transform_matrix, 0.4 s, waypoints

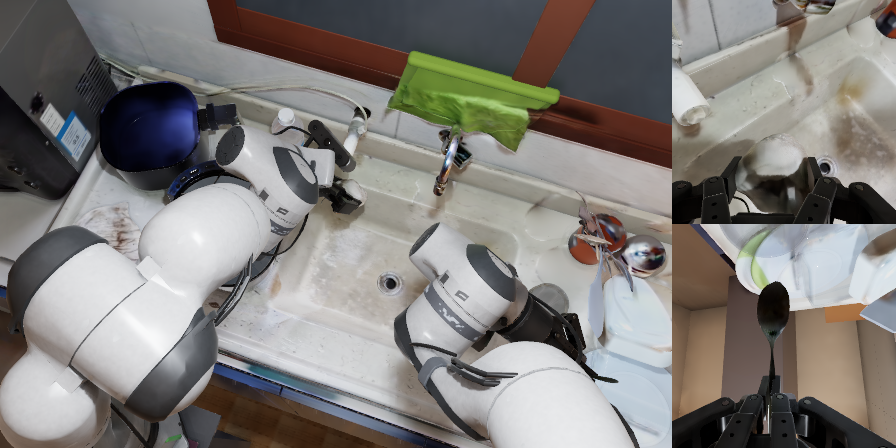R 321 -400 271, -23 -89 -40, 96 -26 2, 6. L 563 75 131, 31 -48 -82, -62 -75 20, 63. Camera 87 -59 1193, 35 12 -93, 32 -95 0
right matrix: 0.122 0.965 -0.234 0.321 0.377 -0.263 -0.888 -0.400 -0.918 0.020 -0.395 0.271; gripper: 0.006
left matrix: 0.717 -0.624 0.311 0.563 -0.450 -0.755 -0.477 0.075 0.532 0.202 -0.822 0.131; gripper: 0.063

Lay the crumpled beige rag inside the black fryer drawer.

right matrix: 0.090 0.969 -0.229 0.319 0.368 -0.246 -0.897 -0.392 -0.925 -0.004 -0.379 0.199; gripper: 0.000
left matrix: 0.801 -0.579 0.150 0.505 -0.449 -0.748 -0.488 0.131 0.395 0.324 -0.860 0.170; gripper: 0.023
